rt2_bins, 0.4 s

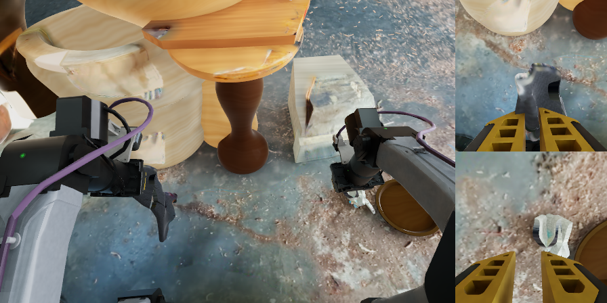R 314 -230 88, 16 -6 -98, 12 -99 8, 22. L 234 257 253, 38 5 -92, 1 -100 -5, 9. Camera -4 13 712, 56 9 -82, 5 -100 -8

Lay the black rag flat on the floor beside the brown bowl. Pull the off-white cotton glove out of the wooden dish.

0 129 128 128 128 128 128 194 128 129 128 128 128 127 255
